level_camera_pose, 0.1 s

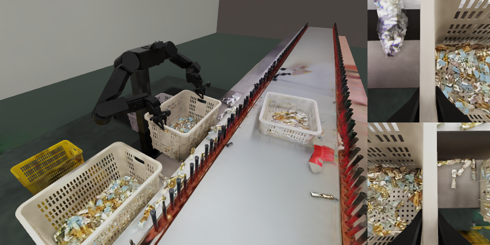R -125 686 948, 37 89 -25, -56 0 -83, 18. L 157 688 1369, 38 89 -24, -55 1 -83, 19. Base. Camera 980, 0 56 83, 100 0 0
R469671487537589475444500417018 L539672592538589476445501417019 B500500500

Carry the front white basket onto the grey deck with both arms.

R471656485540588473444500417000 L541657591540588474445500416000
